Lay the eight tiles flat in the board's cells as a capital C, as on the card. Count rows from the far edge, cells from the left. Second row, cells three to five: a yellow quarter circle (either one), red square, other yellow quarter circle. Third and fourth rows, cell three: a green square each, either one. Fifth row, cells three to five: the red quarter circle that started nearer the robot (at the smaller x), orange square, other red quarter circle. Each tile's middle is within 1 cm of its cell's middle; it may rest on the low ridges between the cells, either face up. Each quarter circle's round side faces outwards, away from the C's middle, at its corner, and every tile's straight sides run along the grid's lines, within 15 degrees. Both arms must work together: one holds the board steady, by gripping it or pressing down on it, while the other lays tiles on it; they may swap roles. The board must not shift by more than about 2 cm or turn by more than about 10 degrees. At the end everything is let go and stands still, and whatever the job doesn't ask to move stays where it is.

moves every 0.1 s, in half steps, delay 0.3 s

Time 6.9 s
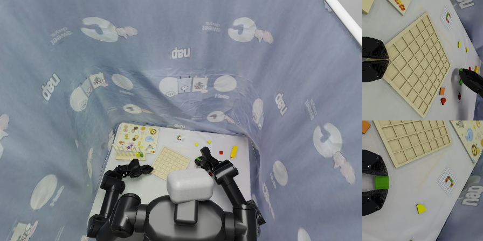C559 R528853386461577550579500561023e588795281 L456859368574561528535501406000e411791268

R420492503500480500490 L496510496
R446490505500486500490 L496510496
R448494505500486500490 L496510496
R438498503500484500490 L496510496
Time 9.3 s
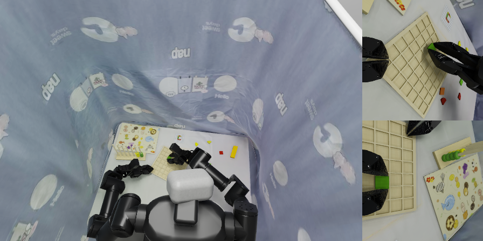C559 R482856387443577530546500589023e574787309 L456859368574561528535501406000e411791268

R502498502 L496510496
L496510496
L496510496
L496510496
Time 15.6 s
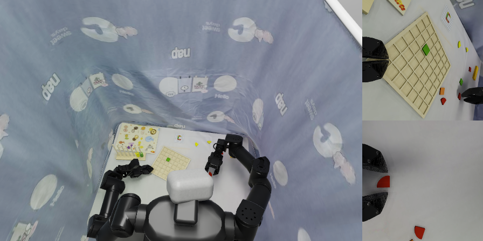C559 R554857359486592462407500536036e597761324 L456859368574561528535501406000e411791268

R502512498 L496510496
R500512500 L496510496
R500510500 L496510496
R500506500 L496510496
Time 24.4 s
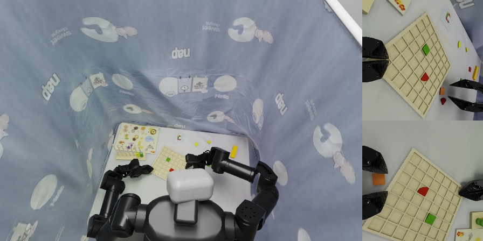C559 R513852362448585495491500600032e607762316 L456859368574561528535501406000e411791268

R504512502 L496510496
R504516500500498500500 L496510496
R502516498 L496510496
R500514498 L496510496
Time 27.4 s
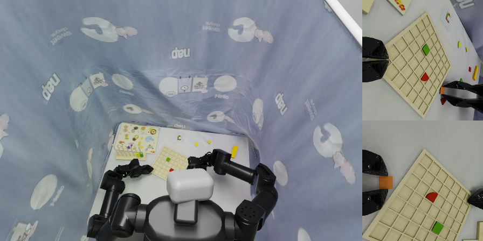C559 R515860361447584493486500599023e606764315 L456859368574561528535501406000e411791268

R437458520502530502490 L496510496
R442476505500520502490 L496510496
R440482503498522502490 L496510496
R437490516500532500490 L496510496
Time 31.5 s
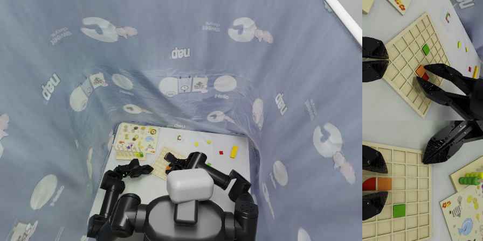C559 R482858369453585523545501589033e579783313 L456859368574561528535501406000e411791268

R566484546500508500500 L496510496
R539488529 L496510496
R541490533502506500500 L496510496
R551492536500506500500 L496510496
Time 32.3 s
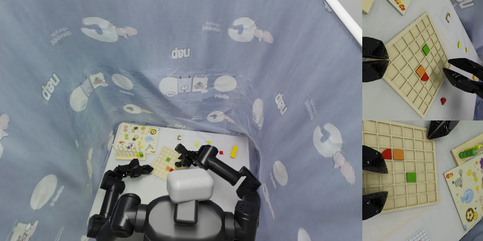C559 R500850382455585527552500585033e588778315 L456859368574561528535501406000e411791268

R568498546500510498500 L496510496
R547498534500506498500 L496510496
R543498532500506500504 L496510496
R551500536500506500500 L496510496
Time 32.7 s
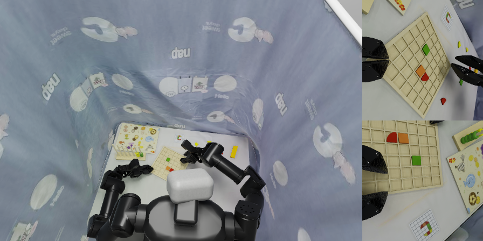C559 R510850389456585529556500583033e593775315 L456859368574561528535501406000e411791268

R572504546500510498500 L496510496
R547500532502506500500 L496510496
R545500530502506500500 L496510496
R551502536500506500500 L496510496
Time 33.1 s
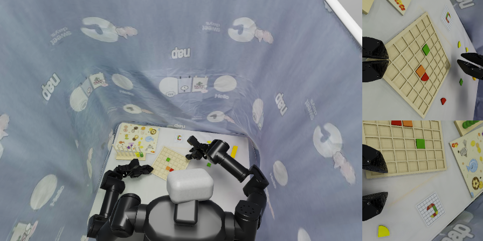C559 R519850396457585531559500580036e596773316 L456859368574561528535501406000e411791268

R570504546500510498500 L496510496
R547502530500506498500 L496510496
R545502528500506498500 L496510496
R551502538500506500500 L496510496
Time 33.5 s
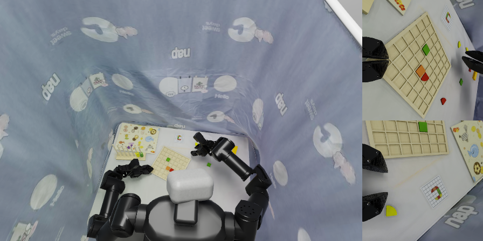C559 R529850403458585533563500578036e598770316 L456859368574561528535501406000e411791268

R568504544500508500500 L496510496
R549504528500506498500 L496510496
R547506528500506498500 L496510496
R551506536500506500500 L496510496
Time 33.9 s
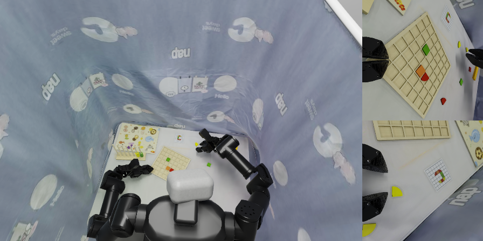C559 R538851409459584535565501576036e599768318 L456859368574561528535501406000e411791268

R564506541500510498500 L496510496
R542504526500506498500 L496510496
R528504522500504500500 L496510496
R528506520e488504505 L496510496
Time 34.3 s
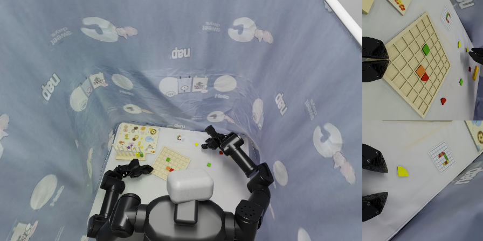C559 R548852416462585536569500572036e599766319 L456859368574561528535501406000e411791268

R530506519500504500500 L496510496
R521504516 L496510496
R517504513 L496510496
R515502511500504500500 L496510496
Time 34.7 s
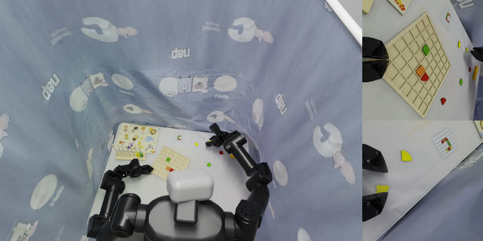C559 R553853420463585537570500571036e597766321 L456859368574561528535501406000e411791268

R508506505 L496510496
R504510504 L496510496
R504514502 L496510496
R504516500 L496510496
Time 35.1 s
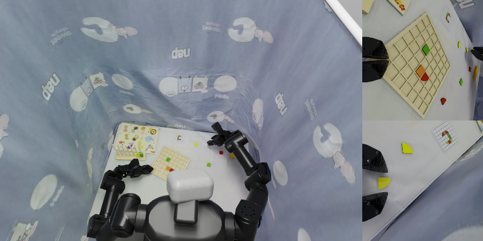C559 R556854422463585538572500570036e596766321 L456859368574561528535501406000e411791268

R504514500 L496510496
R502508498 L496510496
L496510496
L496510496
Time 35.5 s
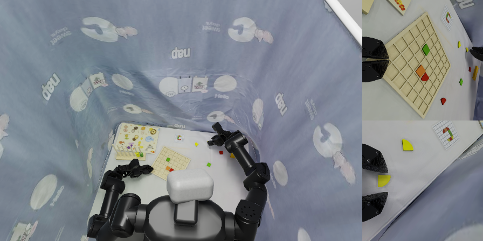C559 R557856423463585538572500570036e595766322 L456859368574561528535501406000e411791268

L496510496
L496510496
L496510496
L496510496
L496510496
R502508496 L496510496
R503518492 L496510496
R501520494 L496510496
R504516498 L496510496
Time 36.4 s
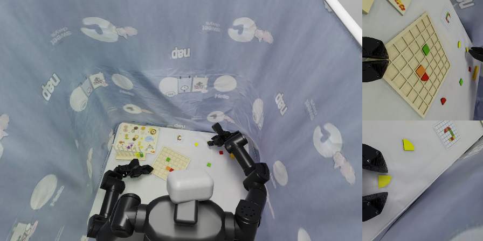C559 R557857422463585538572500570036e594767322 L456859368574561528535501406000e411791268

R500512500 L496510496
R498510500 L496510496
R500508498500500500463 L496510496
R500504498500500500463 L496510496
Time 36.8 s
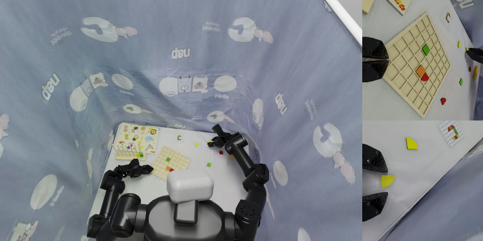C559 R558860421463585538572500569036e594768321 L456859368574561528535501406000e411791268

R500504498498502498472 L496510496
R500506496498500498477 L496510496
R500506498500500500477 L496510496
R502506498500500500477 L496510496
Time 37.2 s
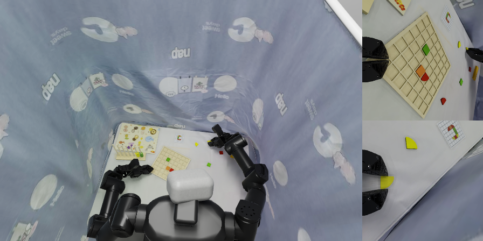C559 R557860422463585539572500569023e593768321 L456859368574561528535501406000e411791268

R497484492498508500490 L496510496
R493462491496514500490 L496510496
R479458492498524504490 L496510496
R469468491501534506490 L496510496
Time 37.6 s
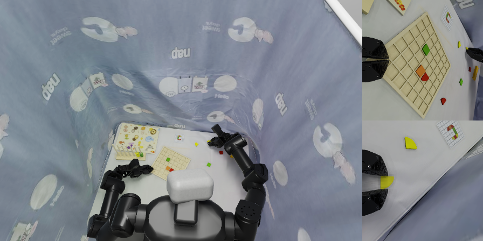C559 R557860421464585539573500568023e594768321 L456859368574561528535501406000e411791268

R462484479497536508490 L496510496
R460486481497536510490 L496510496
R456486484499538510490 L496510496
R458490480499538510490 L496510496
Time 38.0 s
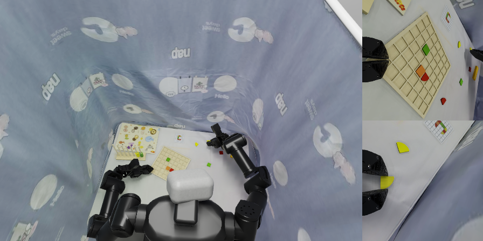C559 R554854418472585544587503549023e595772317 L456859368574561528535501406000e411791268

R454492476499538510490 L496510496
R454492476499540510490 L496510496
R449494472499538510490 L496510496
R449496470499538510490 L496510496
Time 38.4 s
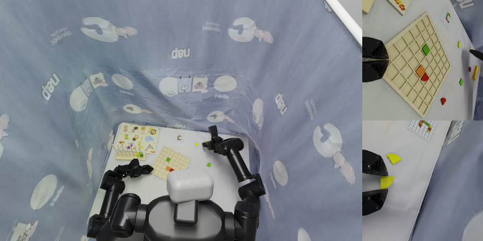C559 R547852414482585550597507523023e587781310 L456859368574561528535501406000e411791268

R445498469499538510490 L496510496
R439496467501540512490 L496510496
R434498462501538510490e441528451 L496510496
R430500458501534510490e462520455 L496510496
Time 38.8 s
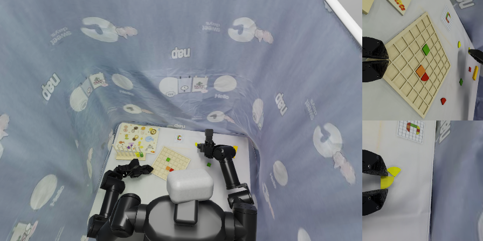C559 R538850409493584554599512495023e574791302 L456859368574561528535501406000e411791268

R447504467499520506490 L496510496
R443504467498514504490 L496510496
R443500467502520504490 L496510496
R426502456502518504490 L496510496
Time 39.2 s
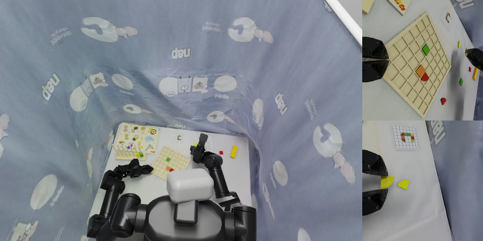C559 R527850402500584555595517473023e564796294 L456859368574561528535501406000e411791268

R447504469500510502490e504500498 L496510496
R449502472500506502490e498500502 L496510496
R451504470500508500490 L496510496
R432506460500506500490 L496510496
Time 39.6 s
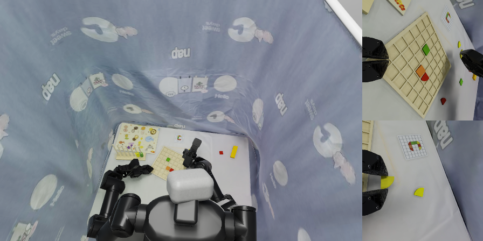C559 R516850396505583555590521461023e561797290 L456859368574561528535501406000e411791268

R449504470 L496510496
R460506477 L496510496
R466504483500502500490e501496514 L496510496
R466506479 L496510496
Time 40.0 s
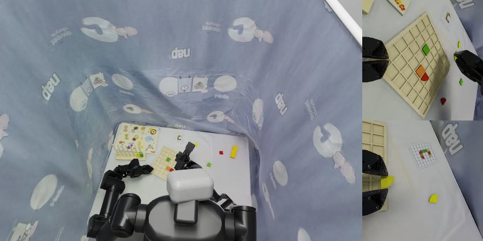C559 R508850391508583555588520456023e559797290 L456859368574561528535501406000e411791268

R475504486 L496510496
R479504490 L496510496
R481502492 L496510496
R488506495 L496510496
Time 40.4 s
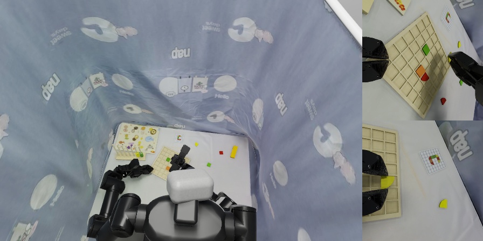C559 R501851387509583555587520455023e559796292 L456859368574561528535501406000e411791268

R492512497e514494519 L496510496
R494516499e514492521 L496510496
R500514500 L496510496
R498512500 L496510496
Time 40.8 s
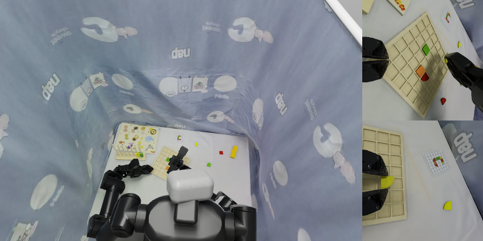C559 R498852385508583555587521455023e558796293 L456859368574561528535501406000e411791268

R498506500 L496510496
Re507496509 L496510496
Re507496509 L496510496
L496510496
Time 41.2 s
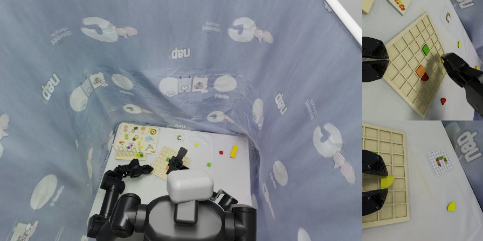C559 R498855385509583555587520456023e560795295 L456859368574561528535501406000e411791268

R504502502 L496510496
L496510496
L496510496
L496510496
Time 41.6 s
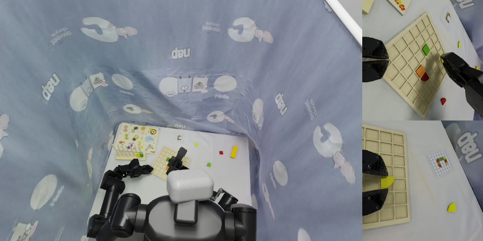C559 R498854385508583555587521456023e560795296 L456859368574561528535501406000e411791268

L496510496
R502508498 L496510496
R502514496 L496510496
R502516496500502500505 L496510496
R502514498 L496510496
R498506498500500500509e512494517 L496510496
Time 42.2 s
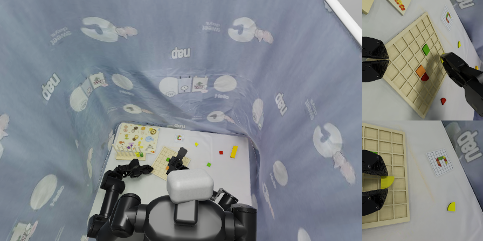C559 R498855385509583555587521456023e560795296 L456859368574561528535501406000e411791268

R496502498e514492521 L496510496
R500500502502498500514 L496510496
L496510496
R498498500500500500506 L496510496
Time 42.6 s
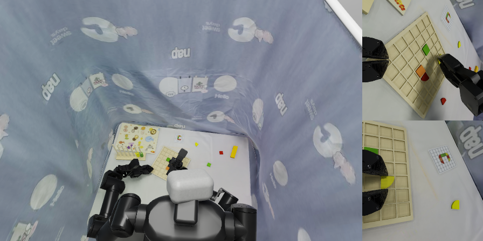C559 R498857384509583555587521455024e561795297 L456859368574561528535501406000e411791268

R496496498e507492515 L496510496
R506476497e520492518 L496510496
R520454500502498496500 L496510496
R540456500501498494500 L496510496
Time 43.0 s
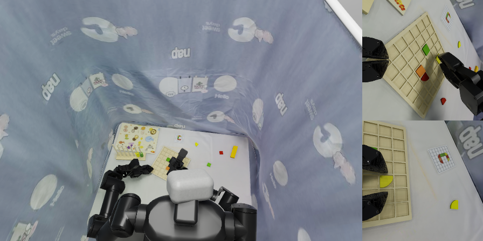C559 R498858384509583555586521454034e564794298 L456859368574561528535501406000e411791268

R556470499501498494500 L496510496
R574480496501500492500 L496510496
R572486494503500492500 L496510496
R570492492503500492500 L496510496
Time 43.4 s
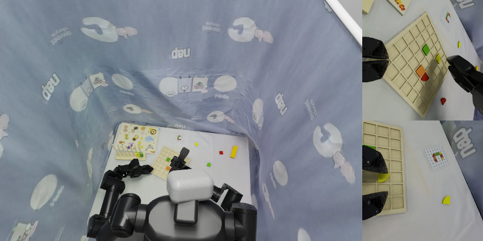C559 R506851383512583555588517455033e570793300 L456859368574561528535501406000e411791268

R573498490501500490500 L496510496
R544496496 L496510496
R542500496500500496505 L496510496
R554500493501498494505 L496510496
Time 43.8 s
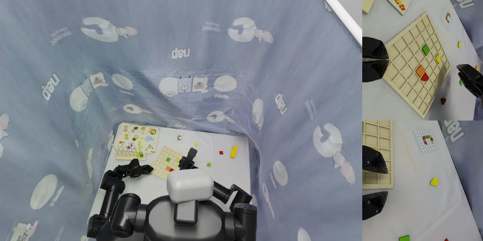C559 R519850382517581556589513455033e580792298 L456859368574561528535501406000e411791268

R576504491501500490505 L496510496
R544500494e524502476 L496510496
R542502494502500496500e522502472 L496510496
R554506493502500496500 L496510496
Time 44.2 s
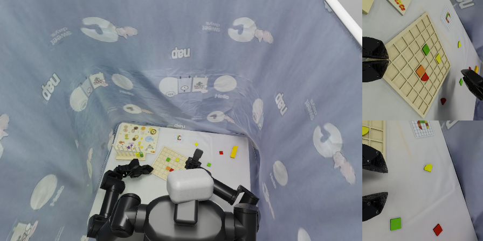C559 R533850381522580556589507455037e589790295 L456859368574561528535501406000e411791268

R568508492501500492500 L496510496
R544502496 L496510496
R530504495502498496500 L496510496
R530506495 L496510496
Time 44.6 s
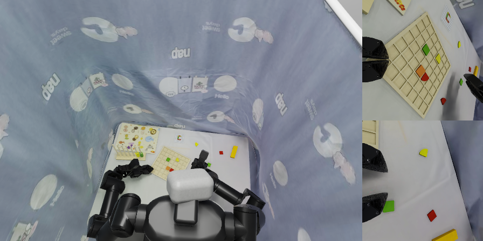C559 R544851380525578557589504455038e595789291 L456859368574561528535501406000e411791268

R532508495500500496500e510502479 L496510496
R526506496e504504480 L496510496
R516504499500500498500 L496510496
R512502499 L496510496
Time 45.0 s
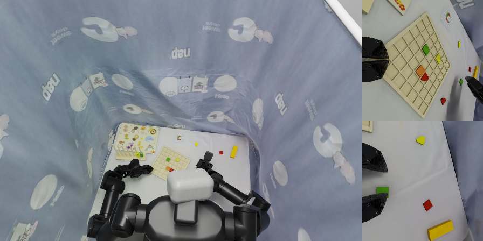C559 R550853379527577557590501456038e599788289 L456859368574561528535501406000e411791268

R506506499 L496510496
R504510500 L496510496
R504514500 L496510496
R504516498 L496510496
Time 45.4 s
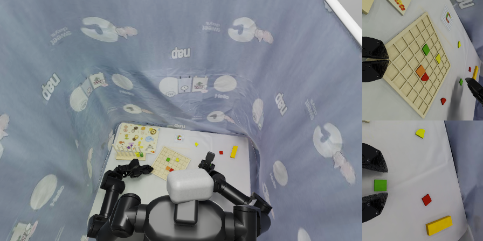C559 R553853379528577557590500456038e600788287 L456859368574561528535501406000e411791268

R502512498e491508487 L496510496
R498506498e491508489 L496510496
L496510496
L496510496
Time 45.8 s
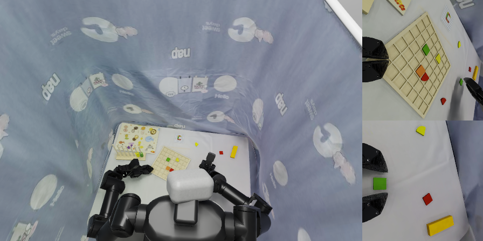C559 R554856379528577557590500456038e600789286 L456859368574561528535501406000e411791268

L496510496
L496510496
L496510496
L496510496
L496510496
R502506496 L496510496
R501510492502502500500 L496510496
R501514492 L496510496
R497516494 L496510496
